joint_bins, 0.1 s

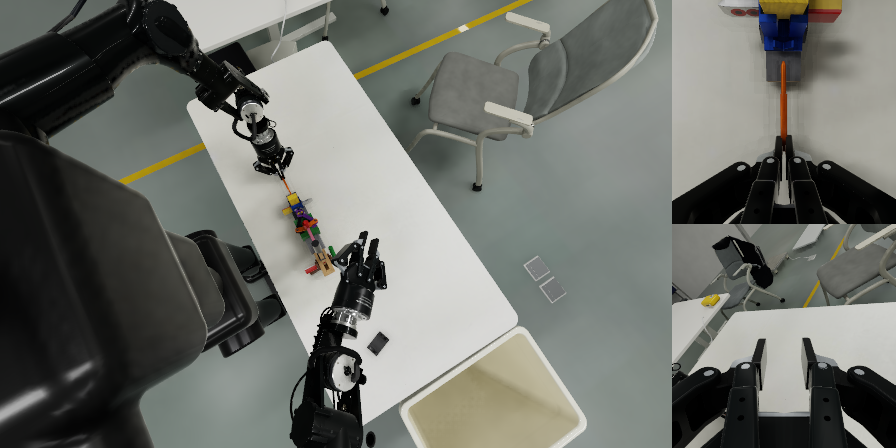R joints 41 -44 2 98 96 24 0, 389 -84 273, 66 69 -29, 48 -69 -54, 31. L joints -65 25 42 -59 -47 -11 25, 286 258 34, -1 -34 -94, -100 1 0, 6. Camera 280 -142 846, 11 21 -97, 89 -46 0

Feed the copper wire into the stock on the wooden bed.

128 128 128 128 128 128 128 92 127 127 128 127 128 130 129 0
